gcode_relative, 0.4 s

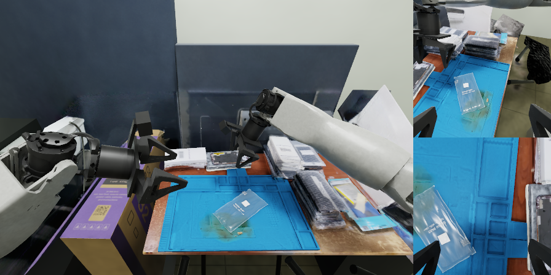R 695 -42 152, -4 42 -91, 100 9 -1, 89. L 467 122 301, 29 -87 -39, -95 -31 -1, 90. Base. Camera 151 62 586, 84 -1 -55, 0 -100 0

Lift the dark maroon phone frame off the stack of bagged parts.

T2 G91 G1 X0.0 Y0.0 Z0.0 A0.0 B0.0 C0.0 S89.4
M100 (base) 20.4 -4.5 0.0
